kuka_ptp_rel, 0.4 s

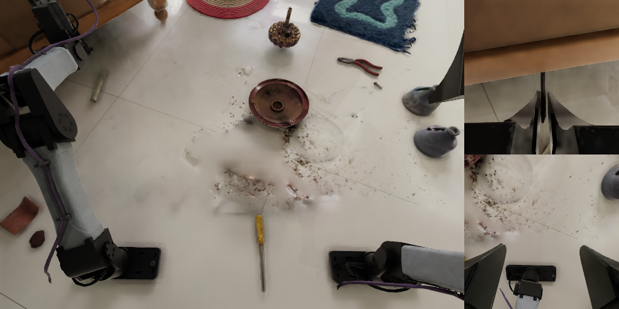R joints -11 86 110 -87 -6 -10, 276 -353 306, 47 1 -88, 1 -100 -1, 87. L joints 18 148 124 2 -20 -7, 651 571 92, 73 58 -35, 62 -79 -1, 8. Camera 42 23 580, 40 2 -91, 2 -100 -1

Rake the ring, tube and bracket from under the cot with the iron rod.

L: PTP_REL {A1 0.36, A2 2.03, A3 6.27, A4 -8.54, A5 2.68, A6 -2.16}
L: GRIP(0.0)
